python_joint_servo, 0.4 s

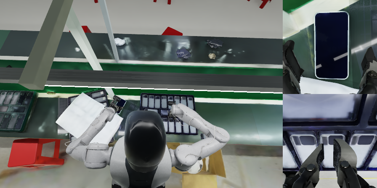R joints -14 -24 -2 -111 0 47 64, 327 -286 87, 0 -1 -100, -1 -100 1, 14. L joints 79 -44 -60 -109 53 10 -44, 432 229 74, 61 -21 -76, -41 -91 -8, 100. Camera 54 9 1323, 37 0 -93, 3 -100 1
right.servo_j([-0.253, -0.411, -0.039, -1.943, -0.003, 0.824, 1.124])
right.gripper.move(0.014)
left.servo_j([1.376, -0.774, -1.039, -1.902, 0.927, 0.177, -0.776])
left.gripper.move(0.100)

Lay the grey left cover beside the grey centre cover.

right.servo_j([-0.236, -0.622, -0.031, -1.858, -0.001, 0.943, 1.148])
